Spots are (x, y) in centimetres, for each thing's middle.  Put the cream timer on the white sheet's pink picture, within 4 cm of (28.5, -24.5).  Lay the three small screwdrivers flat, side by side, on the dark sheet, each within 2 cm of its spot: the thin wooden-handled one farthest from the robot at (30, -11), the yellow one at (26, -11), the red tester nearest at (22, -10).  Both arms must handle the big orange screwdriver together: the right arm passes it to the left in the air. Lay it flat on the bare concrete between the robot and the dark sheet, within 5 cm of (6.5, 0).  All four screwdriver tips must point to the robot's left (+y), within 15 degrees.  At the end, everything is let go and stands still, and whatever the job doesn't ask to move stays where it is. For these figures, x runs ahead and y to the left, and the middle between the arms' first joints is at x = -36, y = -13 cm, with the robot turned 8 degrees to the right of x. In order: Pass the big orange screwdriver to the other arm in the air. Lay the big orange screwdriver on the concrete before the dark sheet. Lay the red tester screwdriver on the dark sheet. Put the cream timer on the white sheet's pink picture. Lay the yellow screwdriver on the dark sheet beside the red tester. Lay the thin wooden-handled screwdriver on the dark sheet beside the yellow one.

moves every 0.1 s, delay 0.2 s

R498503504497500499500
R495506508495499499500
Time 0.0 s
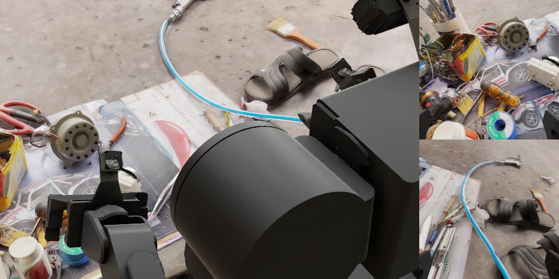C541 R549691495450534580575469559099e628688404 L454694436455537581588531535099e494688322

R490508520490499498488
R489513530485500496489
R488515536484501496486
R489518535483501495492
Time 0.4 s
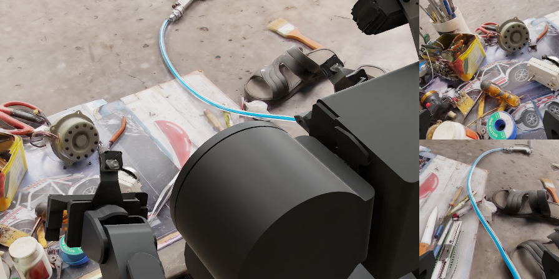C541 R545696499451548573573477564087e624688411 L454694436455537581588531535099e494688322

R484523517482502495486
R479523502482503495491
R472522482485502498486
R471518474488502499491
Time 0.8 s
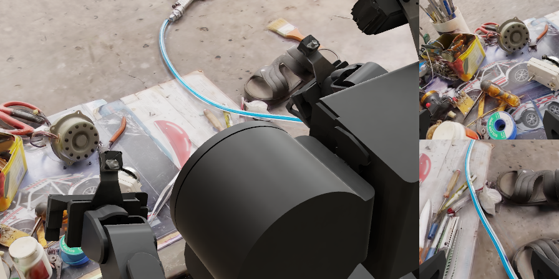C541 R541703506459568560574487566069e615687421 L454694436455537581588531535099e494688322

R474517470489502498495
R482512480493501499500
R482512479493501499491
R483517475491502497491
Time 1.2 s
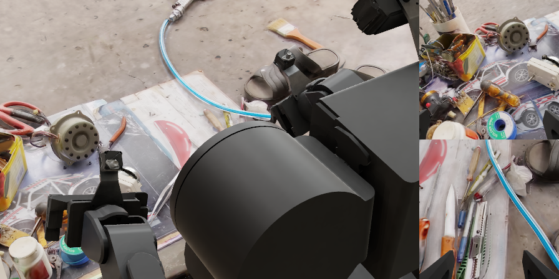C541 R532708497461576551576496565059e605689418 L454694436455537581588531535099e494688322

R474519467489502497495
R479516474492500498500
R483515478493500499492
R490517479493501497492e496500498
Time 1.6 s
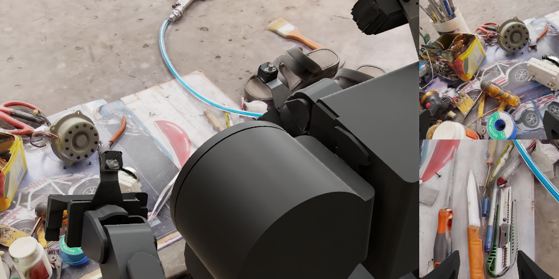C541 R525712488465583544579501562050e598690415 L454694436455537581588531535099e494688322

R487517477493501497500e495500499
R485515478494499498500
R489512483494500499500
R491510486495500499500
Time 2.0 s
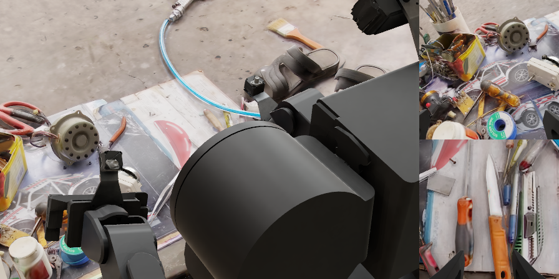C541 R522715483469587539581503559041e595690414 L454694436455537581588531535099e494688322

R493509488497499499500e501499504
R494509489497499498500e504499507
R495508491498498498500
R499508496498500498500
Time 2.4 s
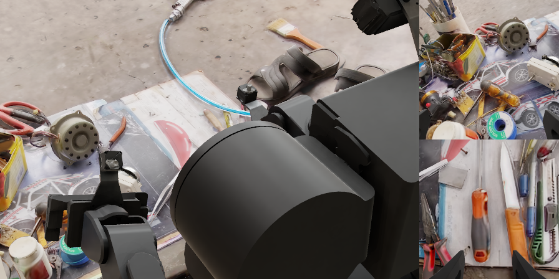C541 R518717478469589534581506558041e593690413 L454694436455537581588531535099e494688322

R499508494498500498500
R497507494e503498508
R497505495e504498508
R499503499
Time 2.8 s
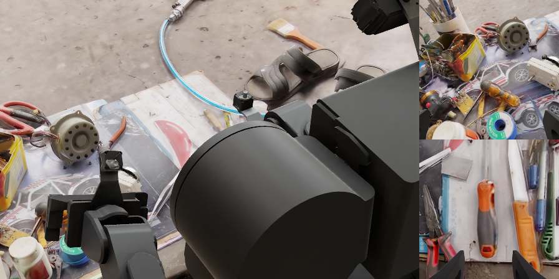C541 R518719476470590532582507556041e594690414 L454694436455537581588531535099e494688322

R503502504
R503501504
R501501503
R500500503
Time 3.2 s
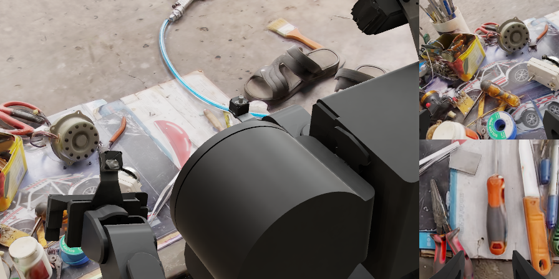C541 R517720475470590531581507558041e594690415 L454694436455537581588531535099e494688322

hold
hold
hold
hold
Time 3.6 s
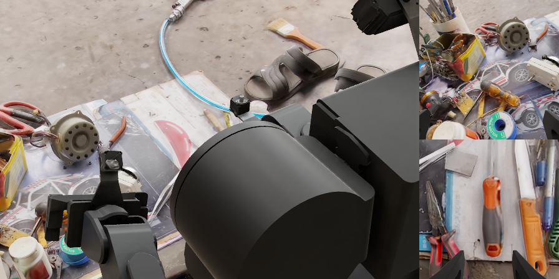C541 R518720476471590531581506558041e594690417 L454694436455537581588531535099e494688322

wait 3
R497505507
R493510514500498499500
R492516515
R494520514499498499500
R498524505e501496512
R501525502e503497509
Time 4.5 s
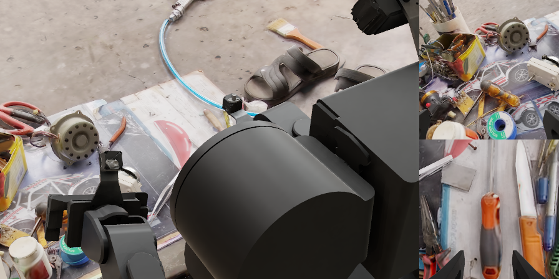C541 R514724481470590532579505561041e592688420 L454694436455537581588531535099e494688322

R503520501
R500514498
R498506498
R498502498
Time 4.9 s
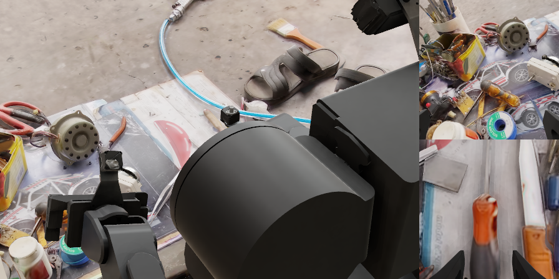C541 R515732482471591531579505561041e593688423 L454694436455537581588531535099e494688322

R497500498500500501460
R497499498500500501460
R497500497500500500474
R497500497500500500479
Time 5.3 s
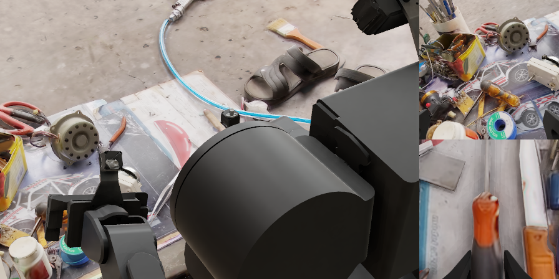C541 R515733482471591531579504561022e593688423 L454694436455537581588531535099e494688322

R497500497500500501479
R498500498500500500479
R499495498 L495497505500500500495
R498490498499499500490 L490493510500500500495
R497490499e503499505 L490492510501500500487e485498509
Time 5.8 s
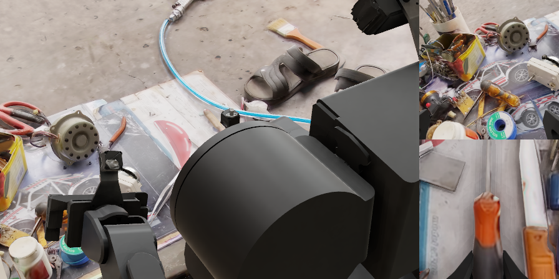C541 R515733482472591531580504560022e593687423 L454694436455538581588531535097e493688323

R494483503501496502490 L484488515501500501490
R492476506502493503490 L478488519499501503494
R495474512503495503490 L477486520
R490473513502490504490 L486488521500501506494
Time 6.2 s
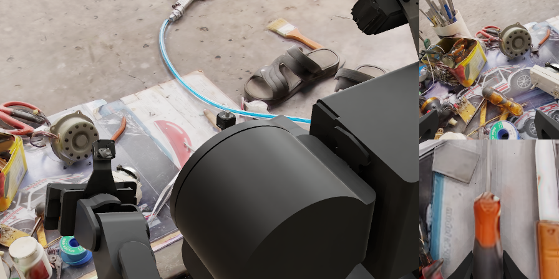C541 R513730480470592527576506565022e593687425 L449691442455537581588532535084e489688327

R484472511501484504490 L493495520498503510494
R485469517502482504490 L504500521498505514493
R485470518501482504490 L510501519499506517500
R487474518501482503490 L516507517498507517494
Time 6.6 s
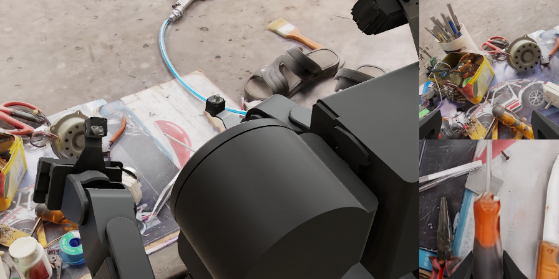C541 R507720482460590518560511579022e593683433 L446686450453531583584543531077e484687334

R487478515500482503490 L516508517497506517500
R488479515500482502490 L515505518498506517494
R487479515500482502490 L515503519499506518500
R487479516500482502490 L515505519498506518495
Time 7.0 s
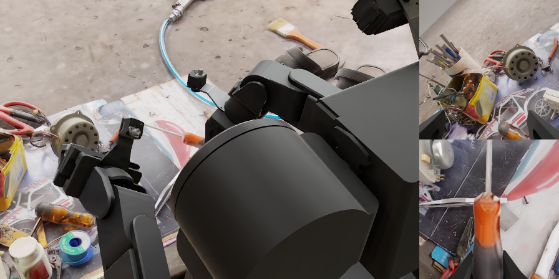C541 R499710485451587505534514593022e591676445 L453688456454521586573564523070e482687337

R487480516499483502490e489467535 L516506519498506517500
R488481516499483501490 L516505519499506517495
R490481518500483501490 L517505519499506517500
R488481516499484502490 L517507519498506517494
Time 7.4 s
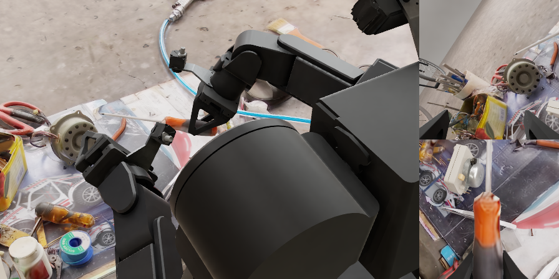C541 R492702488448585489505516599022e586664457 L459688463457510590555582517064e480686342

R487483514498484501490 L517506520498507517500
R488488508498489501490 L517505520498507517494
R489491505498494500490 L517504520499506517500
R496499499499496500490 L518505519499506517495
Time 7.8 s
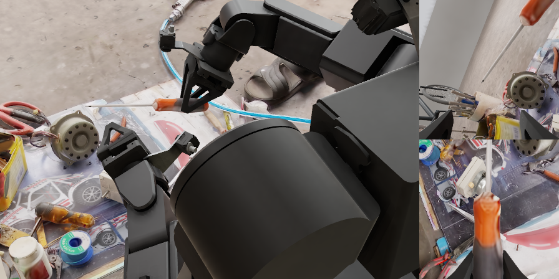C541 R488694493449583477483516597022e579652466 L466690469464502593533594511056e477685347

R498501501 L519506520498506516500
R498499500 L519505520499506516495
R498498500 L517502519500505514500
R497496499 L513504515499504510500
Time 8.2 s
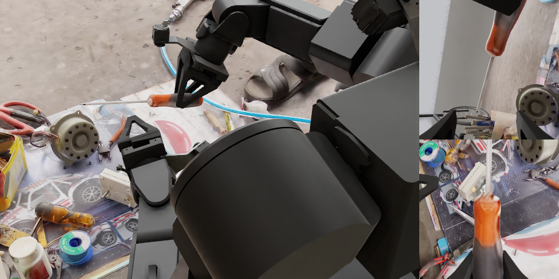C541 R487694493450583474480518596022e575647468 L472691475472495596509599508051e475683353

R497496500 L511503512499503508500
R497497499 L510501511499503508500
R497497500 L509499511500503507500
R498498499 L509498510501503506500
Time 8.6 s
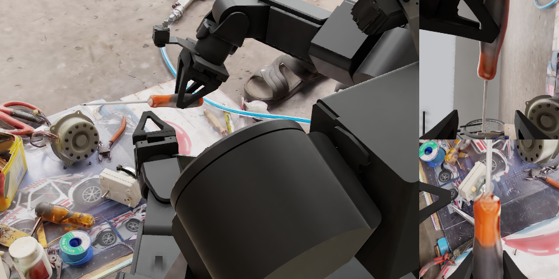C541 R487694493450583474480518596022e575647468 L476693479477493597496600506049e474682357

R499498500 L508500509500502505500
L508501509499502505495
L509499509500502505495
L507497508501502504500
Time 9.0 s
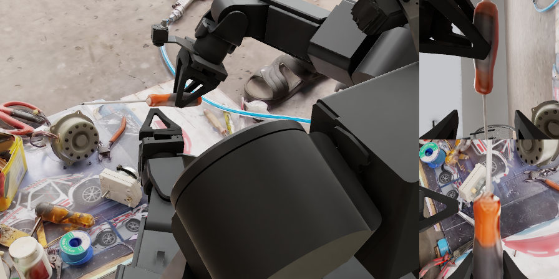C541 R486694493450583474480517596022e575647468 L478693481481492598488599506047e473681360

L505499506
L503499504
L503498504
L503497504
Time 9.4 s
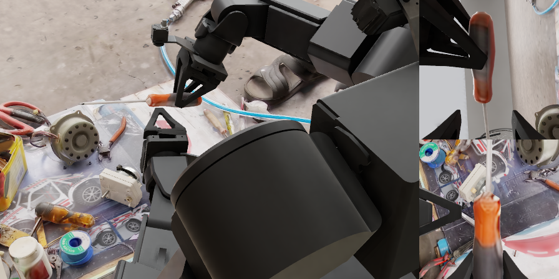C541 R486694493450583474480517596022e575647468 L479693482482491598485599506044e473681361

L503497504
L503497503
L502499502
hold
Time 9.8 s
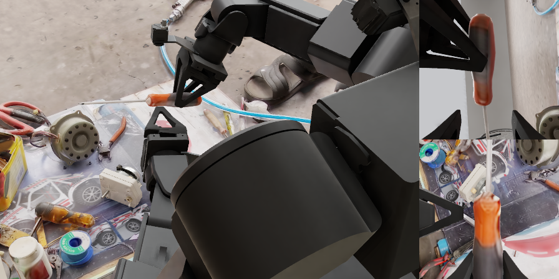C541 R486694493450583474479517596022e575647468 L479692483482491598485599507044e473681362

hold
hold
hold
L499498509
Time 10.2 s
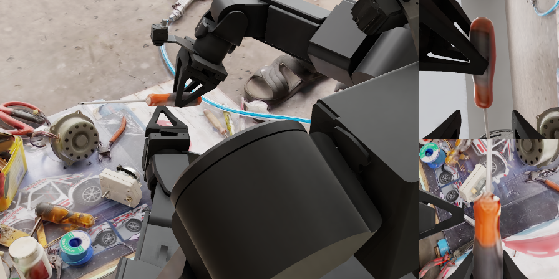C541 R486694493450583475479517596022e575647468 L480692484482491598485599507044e474680363

L498496516
L498495519
L499497512
L498502508
L497503506
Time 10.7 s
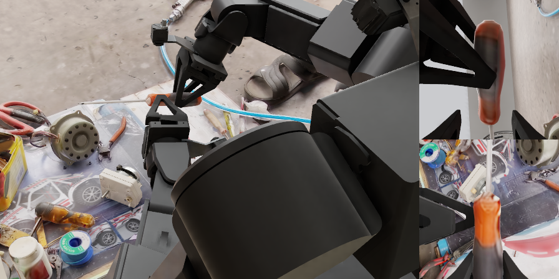C541 R486694493450583475479517596022e575647468 L479690490483490598484598508044e474679368

L497500508
L498498508
L498499508
L497501507
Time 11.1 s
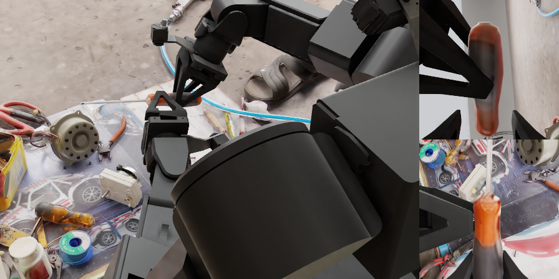C541 R486694493450583475479517596022e575647468 L479690492483490598484598507044e474678371

L497501506
L498501503499499499460
L498500501500499499460
L499499500501500499470
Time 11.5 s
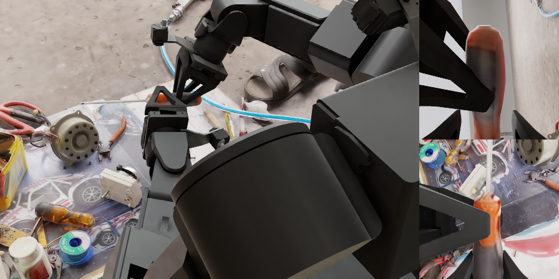C541 R486694493450583475479517596022e575647468 L479690495483490598484598507030e475678373

L499500500500500499480
L498500500500499499480
L498499500500499499480
hold
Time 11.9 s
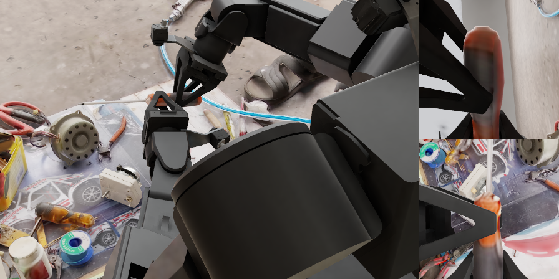C541 R486694493450583475479517596022e575647468 L479691495483491598484598507020e475678373

hold
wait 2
R500501500500500500519
R500501500500500500519
R500500499499500500517
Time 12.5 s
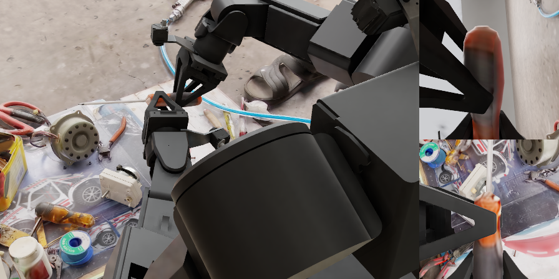C541 R486693493450583475479517596023e575647468 L479691495483491598484599507020e475678373

R500501500
hold
hold
R501503499
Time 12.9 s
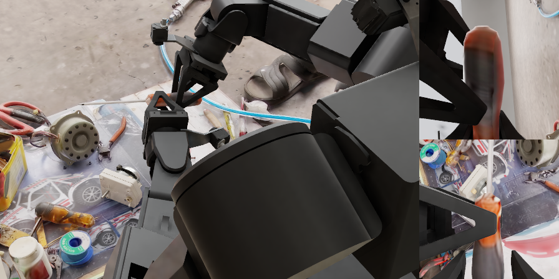C541 R486693493449582475479517596039e575647468 L479691495483491598485599507020e475678373

R501497500
R501491500
R502484504501503500500 L500502499
R503478507502506501500 L500504499
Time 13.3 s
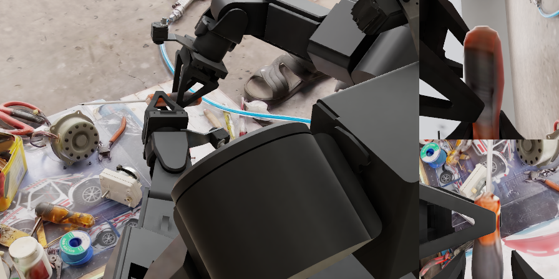C541 R487693493451583473479519596039e575647468 L479691495483491598485599507020e475678373

R506486505502510502500 L499511495498500499490
R513503505501515500500 L498515492496499498490
R517518501501517499500 L495519483490496495490
R515518500502518499500 L494522474485494492490
